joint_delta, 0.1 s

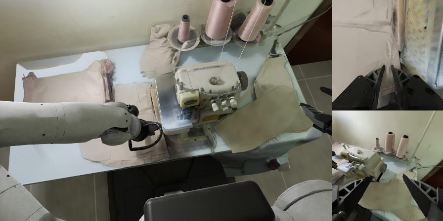R joints -131 -64 168 -130 16 47 81, 259 -401 282, 76 30 -57, 38 -92 3, 82. L joints 164 54 -125 -121 -162 2 27, 290 68 34, 5 -30 -95, 0 -95 30, 21. Camera 116 32 801, 31 -5 -95, -16 -99 0

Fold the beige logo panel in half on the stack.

L496498499498499501501501
